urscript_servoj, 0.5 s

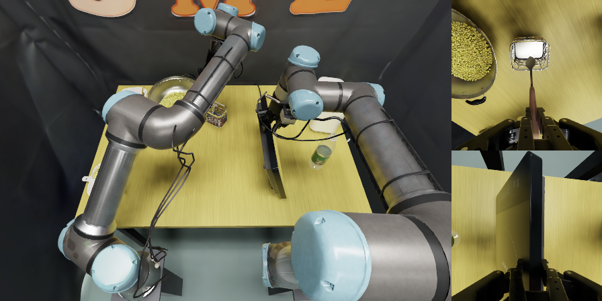R joints 87 -96 107 -101 -82 -4, 448 -158 260, 0 15 -99, -3 99 15, 30. L joints 59 -39 27 -51 -89 -178, 656 71 243, -38 26 -89, -55 -83 -1, 13. Camera -91 11 956, 54 -1 -84, -1 -100 1
servoj([1.5162, -1.6692, 1.8730, -1.7673, -1.4288, -0.0785]) # right
rq_move(167) # right
servoj([1.0218, -0.6783, 0.4774, -0.8936, -1.5451, -3.1087]) # left
rq_move(216) # left

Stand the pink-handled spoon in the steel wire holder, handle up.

rq_move(255) # right
servoj([1.0227, -0.6105, 0.5710, -1.0533, -1.5448, -3.1059]) # left
rq_move(255) # left
